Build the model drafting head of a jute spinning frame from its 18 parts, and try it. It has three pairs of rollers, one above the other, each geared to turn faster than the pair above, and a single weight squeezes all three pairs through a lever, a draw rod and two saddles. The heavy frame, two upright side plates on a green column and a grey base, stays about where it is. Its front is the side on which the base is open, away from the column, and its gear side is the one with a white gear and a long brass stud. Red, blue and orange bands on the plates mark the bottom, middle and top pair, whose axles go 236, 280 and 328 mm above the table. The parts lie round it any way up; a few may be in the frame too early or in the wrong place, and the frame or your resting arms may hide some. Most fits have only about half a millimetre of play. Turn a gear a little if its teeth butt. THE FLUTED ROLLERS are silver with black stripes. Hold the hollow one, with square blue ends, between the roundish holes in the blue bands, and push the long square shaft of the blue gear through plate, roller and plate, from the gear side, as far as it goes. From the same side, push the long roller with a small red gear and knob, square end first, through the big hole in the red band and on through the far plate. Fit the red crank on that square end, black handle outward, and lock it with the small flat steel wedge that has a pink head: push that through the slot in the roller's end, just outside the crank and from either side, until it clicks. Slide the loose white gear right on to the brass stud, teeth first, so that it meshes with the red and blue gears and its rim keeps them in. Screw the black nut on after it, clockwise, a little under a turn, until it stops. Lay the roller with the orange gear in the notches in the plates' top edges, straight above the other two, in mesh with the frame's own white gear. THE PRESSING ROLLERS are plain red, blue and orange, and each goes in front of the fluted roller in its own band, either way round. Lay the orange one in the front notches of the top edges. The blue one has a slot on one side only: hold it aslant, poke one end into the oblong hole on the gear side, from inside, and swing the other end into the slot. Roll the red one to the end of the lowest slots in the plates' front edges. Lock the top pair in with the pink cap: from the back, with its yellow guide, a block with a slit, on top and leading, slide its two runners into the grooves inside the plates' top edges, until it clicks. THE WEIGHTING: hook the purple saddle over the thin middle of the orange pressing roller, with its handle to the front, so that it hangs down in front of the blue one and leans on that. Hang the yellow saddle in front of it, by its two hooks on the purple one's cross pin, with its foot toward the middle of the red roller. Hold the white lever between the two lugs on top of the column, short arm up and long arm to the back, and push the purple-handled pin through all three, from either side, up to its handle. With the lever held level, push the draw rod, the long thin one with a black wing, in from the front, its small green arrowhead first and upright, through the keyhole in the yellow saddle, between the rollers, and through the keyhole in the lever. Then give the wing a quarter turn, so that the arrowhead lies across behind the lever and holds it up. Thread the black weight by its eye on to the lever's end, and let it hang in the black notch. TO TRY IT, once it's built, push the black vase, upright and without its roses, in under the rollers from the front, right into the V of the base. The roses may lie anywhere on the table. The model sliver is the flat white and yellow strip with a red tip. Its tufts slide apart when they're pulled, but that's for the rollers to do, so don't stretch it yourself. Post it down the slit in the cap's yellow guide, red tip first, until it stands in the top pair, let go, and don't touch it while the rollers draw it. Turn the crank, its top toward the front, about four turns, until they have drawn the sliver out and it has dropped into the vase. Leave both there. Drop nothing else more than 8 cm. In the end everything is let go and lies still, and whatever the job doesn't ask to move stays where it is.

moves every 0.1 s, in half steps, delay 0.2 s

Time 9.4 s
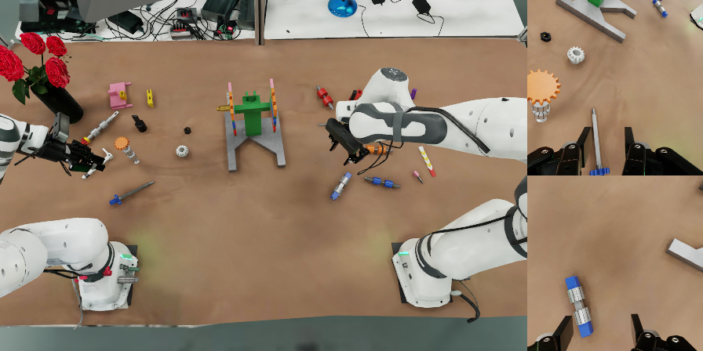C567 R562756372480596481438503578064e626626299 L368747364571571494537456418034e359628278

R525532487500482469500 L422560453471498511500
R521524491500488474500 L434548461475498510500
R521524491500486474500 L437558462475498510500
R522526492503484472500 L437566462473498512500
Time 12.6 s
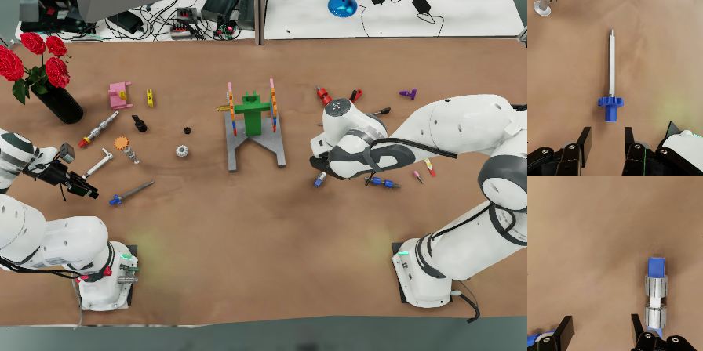C567 R568774366522597486421526555064e614629310 L353776352563574476547439436034e354628311

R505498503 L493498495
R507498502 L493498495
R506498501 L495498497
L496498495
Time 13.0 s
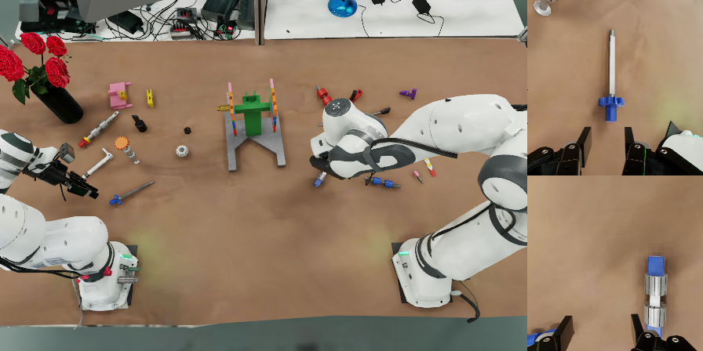C567 R568774366522597486421526555064e614629310 L353776351563574476547439436034e354628311

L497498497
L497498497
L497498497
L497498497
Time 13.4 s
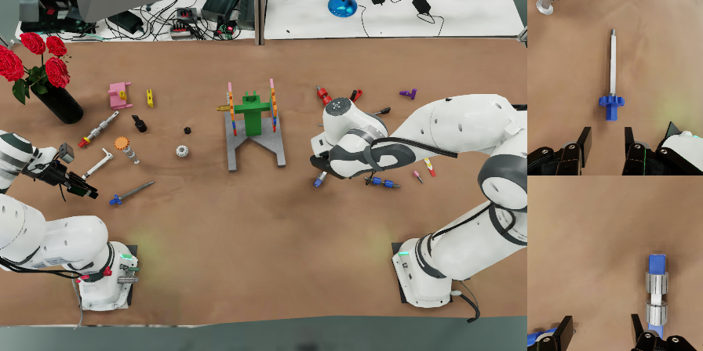C567 R569774366522596486421526555064e614629310 L353776351563574477548439437034e354628311

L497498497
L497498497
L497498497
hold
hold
